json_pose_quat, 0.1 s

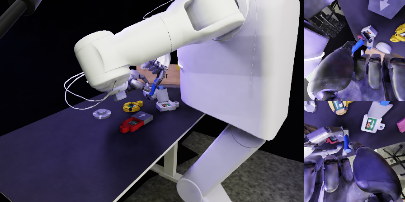R 329 9 167, 27 16 -95, 43 -90 -3, 17, tips -42 -85 195, -39 -108 194, -21 -78 100, -1 -80 94, 19 -83 88. L 353 35 140, -39 -63 -67, 79 -61 11, 36, tips -33 80 200, -32 125 200, -12 79 104, 7 80 96, 27 83 87. Camera -261 777 498, 57 -72 -40, -78 -62 0
{"right": {"position": [0.329, 0.009, 0.167], "rotation": [0.047, -0.964, -0.215, -0.150], "gripper": 0.017, "thumb": [-0.042, -0.085, 0.195], "index": [-0.039, -0.108, 0.194], "middle": [-0.021, -0.078, 0.100], "ring": [-0.001, -0.080, 0.094], "little": [0.019, -0.083, 0.088]}, "left": {"position": [0.353, 0.035, 0.140], "rotation": [0.225, 0.828, 0.383, -0.342], "gripper": 0.036, "thumb": [-0.033, 0.080, 0.200], "index": [-0.032, 0.125, 0.200], "middle": [-0.012, 0.079, 0.104], "ring": [0.007, 0.080, 0.096], "little": [0.027, 0.083, 0.087]}}

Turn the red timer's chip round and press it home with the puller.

{"right": {"position": [0.341, 0.041, 0.167], "rotation": [0.065, -0.978, -0.130, -0.148], "gripper": 0.000, "thumb": [-0.043, -0.085, 0.195], "middle": [-0.021, -0.078, 0.099]}, "left": {"position": [0.362, 0.074, 0.137], "rotation": [0.271, 0.794, 0.435, -0.326], "gripper": 0.056, "thumb": [-0.035, 0.076, 0.201], "index": [-0.034, 0.130, 0.201]}}
